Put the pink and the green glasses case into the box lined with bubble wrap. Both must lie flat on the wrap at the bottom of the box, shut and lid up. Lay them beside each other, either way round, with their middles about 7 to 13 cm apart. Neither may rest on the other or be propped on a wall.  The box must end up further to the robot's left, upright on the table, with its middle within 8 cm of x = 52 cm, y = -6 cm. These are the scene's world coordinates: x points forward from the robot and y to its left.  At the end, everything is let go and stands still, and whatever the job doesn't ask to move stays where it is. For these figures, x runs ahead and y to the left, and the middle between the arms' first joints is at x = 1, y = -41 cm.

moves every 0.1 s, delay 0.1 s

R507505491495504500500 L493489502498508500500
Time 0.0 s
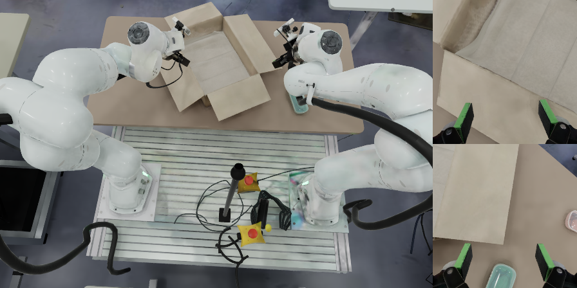C569 R570741437482585550582484555088e614638306 L461745439520587544582510443087e405637319

R514511481491508499500 L487477504495516501500
R519512474488510499500 L476477507493519500500
R519512472488511499500 L472487508494519500500
R520514472487512499500 L471499510495517500500
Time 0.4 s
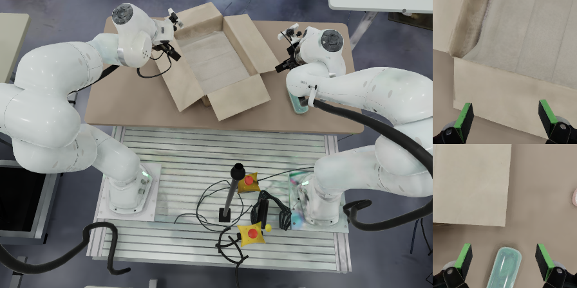C569 R575745429488591540588491547088e614638302 L454738441527590533567507426087e398638319

R520514473488512498500 L475498510495515500500
R518512475489510499500 L476495510495515500500
R515510478490509499500 L477496508495514500500
R509506487494505500500 L485498506497509500500
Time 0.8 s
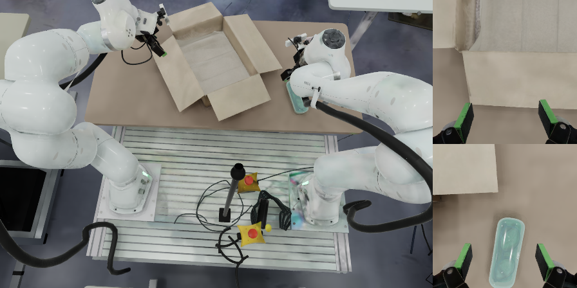C569 R583751418495597525594497533088e613639298 L443737445532592520548502413087e395638324

R507505490495504499500 L497498503499503500500
R508505489495505500500 L503500500
R509505488495505500500
R504502494498502500500
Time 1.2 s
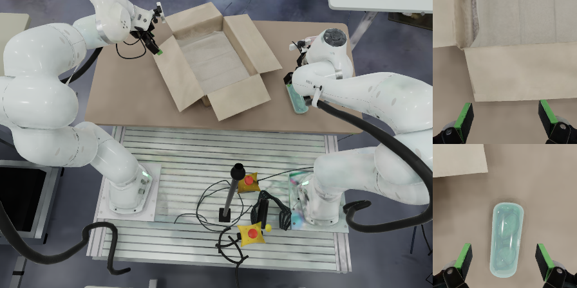C569 R587754413496598517597499526088e613639297 L440737446533593517544501410087e395638326

R503502494498502500500
R503502494497502500500
R505503494497502500500
R504502495498502500500
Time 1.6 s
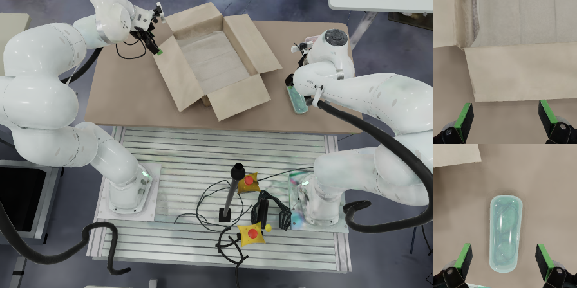C569 R588755411497599514597500523088e613639297 L440737446533593517544501410087e395638326

R504502494498503500500
R504503493497503500500
R503501496
hold
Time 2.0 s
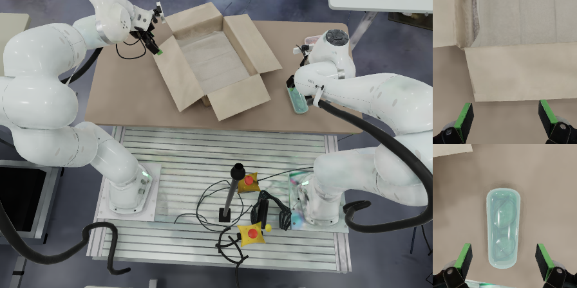C569 R590757408498599510598500520088e613639296 L440737446533593517544501410087e395638326

hold
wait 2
R500515498
R500530497
R500526499
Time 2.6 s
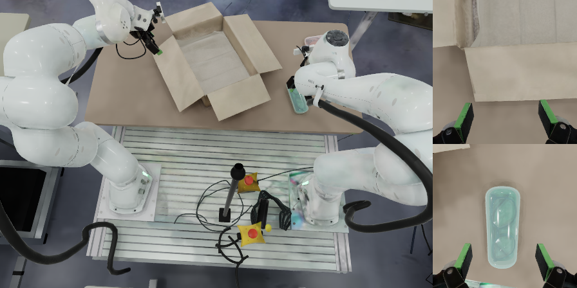C569 R590760408497600510598501520088e613639298 L440737446533593517544501410087e395638326

R499524501
R499525501
R500524500
R500517502
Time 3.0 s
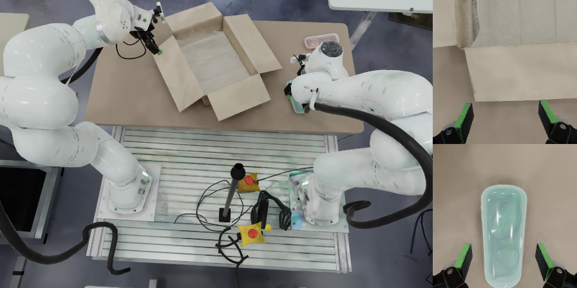C569 R590771407497600509598501520088e612638306 L440737446533593517544501410087e395638326

R501507502
R500507500500499499460
R500506501500499499460
R500501502501500500460
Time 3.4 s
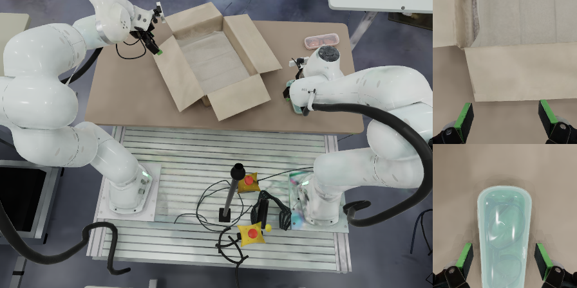C569 R590775407497600509598501520080e611638310 L440737446533593517544501410087e395638326

R501500501501500500460
R501500500500500500460
R501500499500500500460
R501500499500500500460
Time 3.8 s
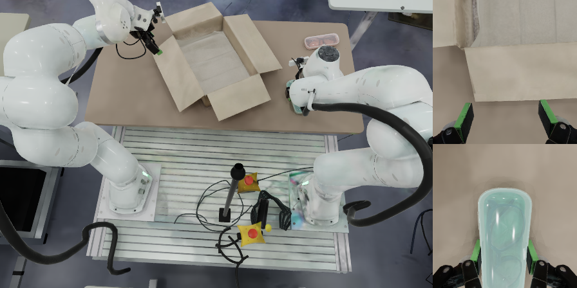C569 R590775408497599510598501520060e611638311 L440737446533593517544501410087e395638326

R501500499500500500460
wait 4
R500493500
R500486500
R499471501
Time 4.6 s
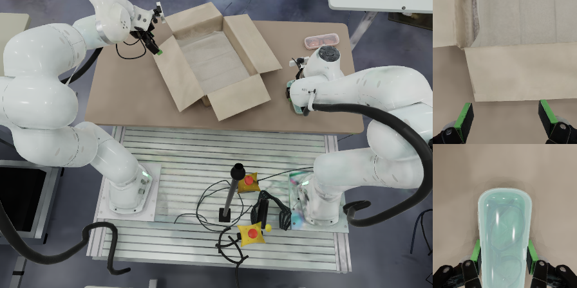C569 R590773407497599510598500520060e611638309 L440737446533593517544501410087e395638326

R498462501
R498474501
R499491500
R499504501
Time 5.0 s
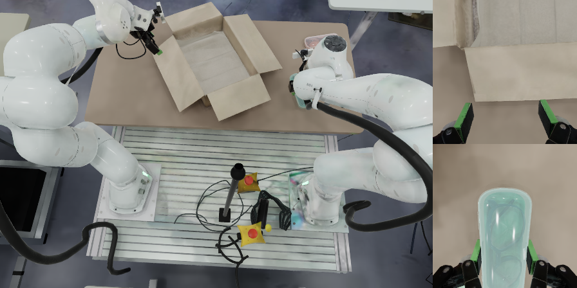C569 R590762407498599510598500520060e612639299 L440737446533593517544501410087e395638326

R498501503
R498499502
R498499502
hold
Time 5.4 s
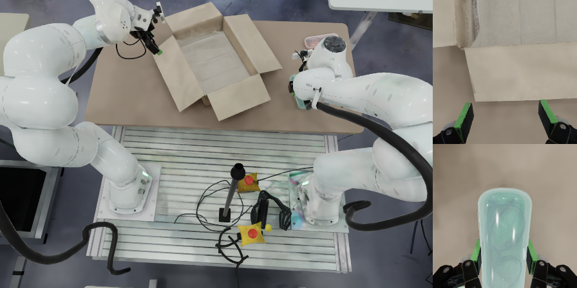C569 R590763407497599510598501520060e612639300 L440737446533593517544501410087e395638326

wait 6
R491490504500493500490
R482479509500486500490
R476472511499484500490
R478474510499484500490
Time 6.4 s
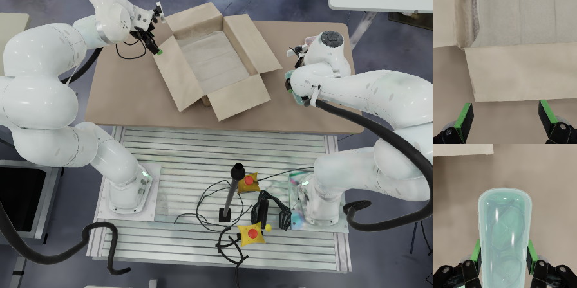C569 R585757410496599510594500533060e613639301 L440737446533593517544501410087e395638326

R478478511499483500490
R476479512499483500490
R475480513499484500490
R473482513500484500490
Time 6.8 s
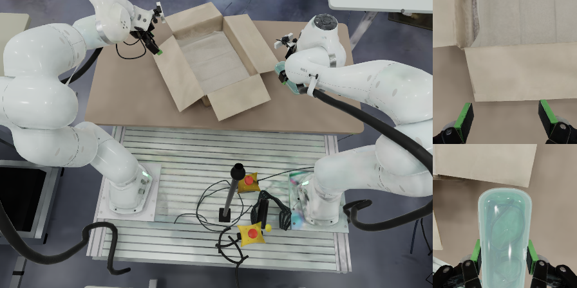C569 R575748416494599509583500556060e613638304 L440737446533593517544501410087e395638326

R472487513500484500490
R471489514499484500490
R470493516499483500490
R469494516499483500490
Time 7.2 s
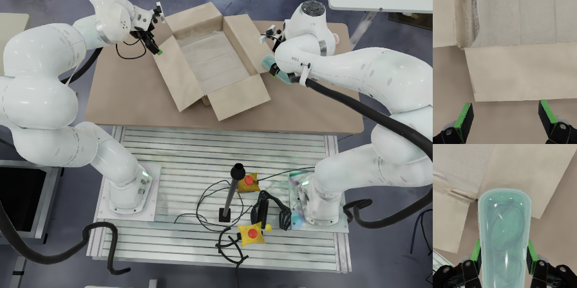C569 R562743422492599507567500574060e612638312 L440737446533593517544501410087e395638326

R469498515499484500490
R469499515499484500490
R469499516500483500490
R469499516500483500490
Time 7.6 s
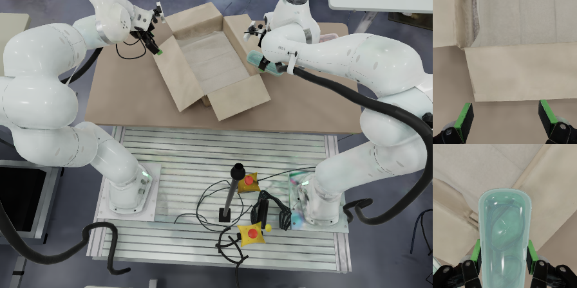C569 R549742429490599505546500589060e607639323 L440737446533593517544501410087e395638326

R470498515500484499490
R470499516499484499490
R470499516499483499490
R470499517500483500490
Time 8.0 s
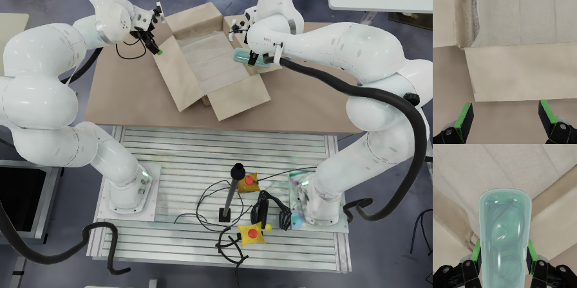C569 R535742435490599502523500597060e601641334 L440737446533593517544501410087e395638326

R470498517500484500490
R470498516500484499490
R470498516500483499490
R470499517500483499490
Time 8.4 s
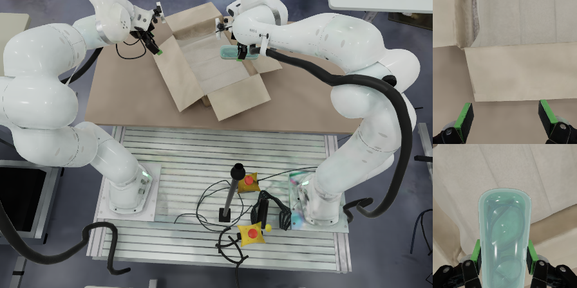C569 R522742442489599500498500600060e595647345 L440737446533593517544501410087e395638326

R470498517499484499490
R470498517499484499490
R469498517500483500490
R470499517500483500490
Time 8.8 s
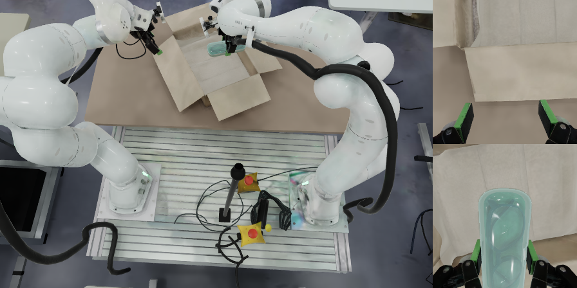C569 R509742449490599497474500596060e588655356 L440737446533593517544501410087e395638326

R472506516500488499490
R473512516500493499490
R474515515500494499490
R482520511500496499490
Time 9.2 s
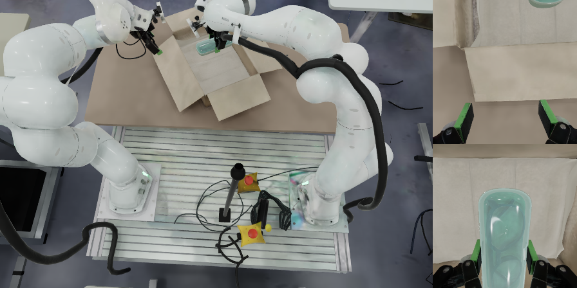C569 R497747455490599495458500591060e580665365 L440737446533593517544501410087e395638326

R489527508
R496524505
R498522503
R501520501
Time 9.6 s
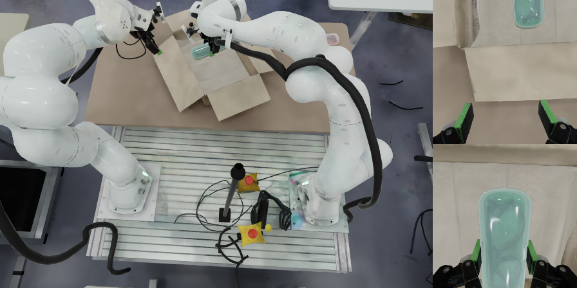C569 R492757457491599494456501590060e576674370 L440737446533593517544501410087e395638326

R502523501
R501517502
R501510502
R502508501
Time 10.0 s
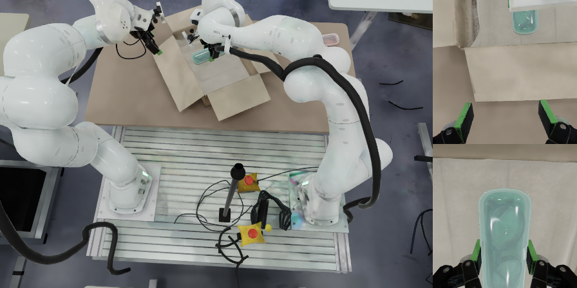C569 R492766458491599495456501590060e575676371 L440737446533593517544501410087e395638326

R502510501
R502509502
R501505501
R501503501
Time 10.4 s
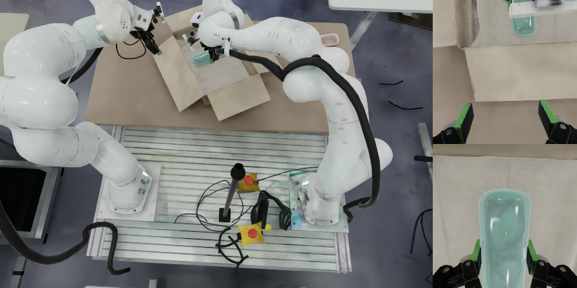C569 R492770458491599495456501590060e575677371 L440737446533593517544501410087e395638326

R501504501
R502506501
R502506501
R502502502501500500520
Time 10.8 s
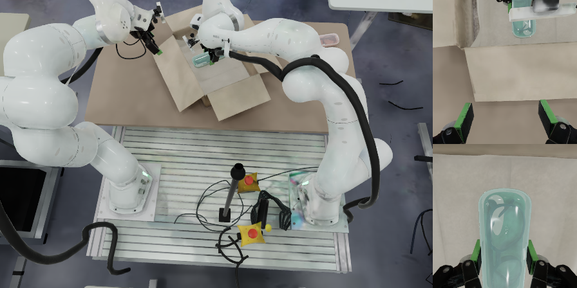C569 R492772457491599495456501590060e575677372 L440737446533593517544501410087e395638326

R502500501500500500520
R502500501500500500520
R502500501500500500514
R501499501500500500505
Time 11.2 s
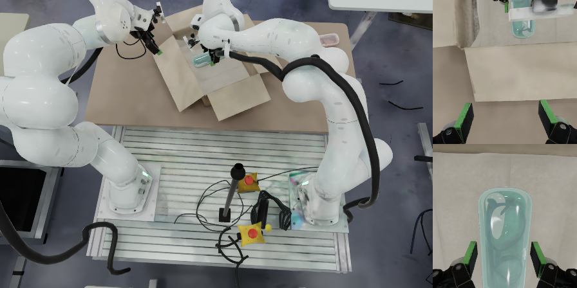C569 R492772458491599495457501590078e575677372 L440737446533593517544501410087e395638326

hold
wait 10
R501488500
R501475500
R507455500500500500507
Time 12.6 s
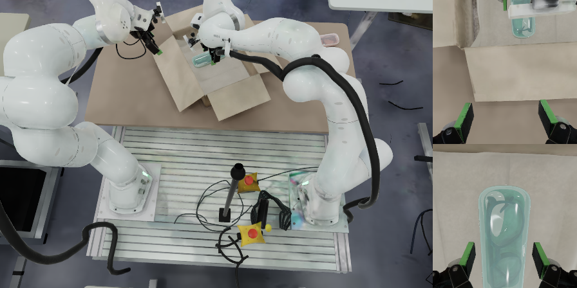C569 R492769458491599495457501590080e575676371 L440737446533593517544501410087e395638326

R511446501500500500507
R523448504500501500506
R530455506499502500500
R535475507
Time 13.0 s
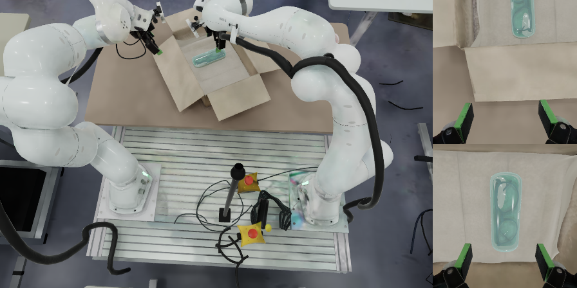C569 R499748459491600496458500591087e580669368 L440737446533593517544501410087e395638326

R533489506499502501500
R531497505
R532498506501502501500
R534498506
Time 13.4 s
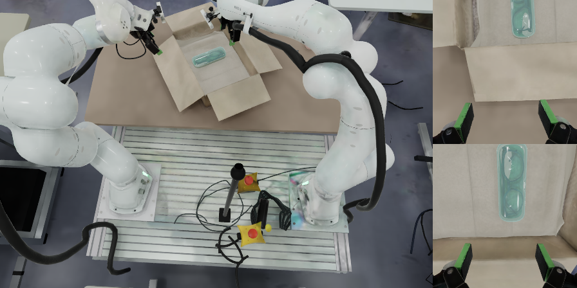C569 R514742462491600495460501592087e587663365 L440737446533593517544501410087e395638326

R534501506500502500500
R533502507
R532500507500502501500
R533500506
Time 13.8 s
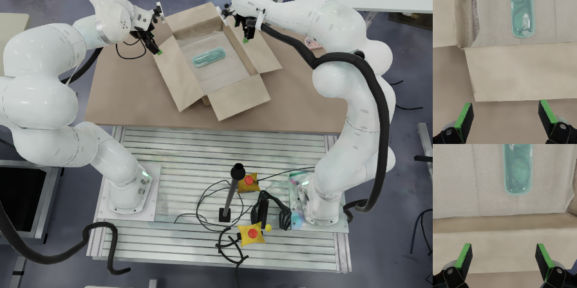C569 R528742465492600495463501593087e592658363 L440737446533593517544501410087e395638326

R534501506500501501500
R533502507500502501500
R532502507
R533503507501502501500
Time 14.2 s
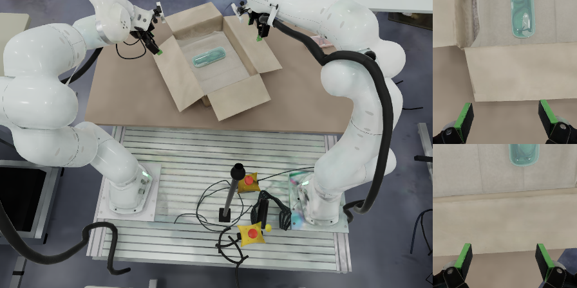C569 R543742468491600496465501594087e597656361 L440737446533593517544501410087e395638326

R533504506
R533505507500502501500
R533505507
R533505508500502500500
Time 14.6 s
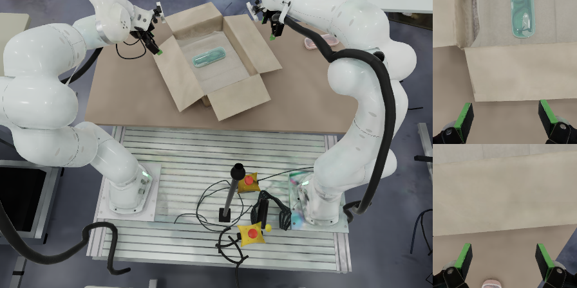C569 R558743470491600496468501595087e602654360 L440737446533593517544501410087e395638326

R533507507
R532507507501501501500
R533508507501502501500
R533508507
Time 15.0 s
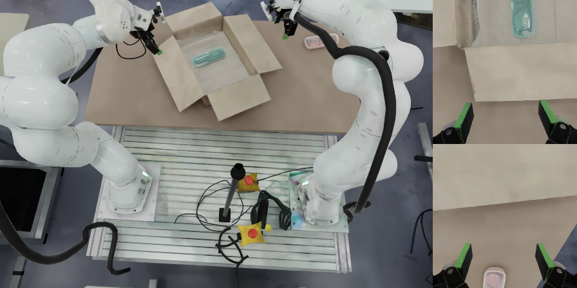C569 R572746473491600496470501595087e605654360 L440737446533593517544501410087e395638326

R531508507500502501500
R531508508
R533508508500502501500
R532509509
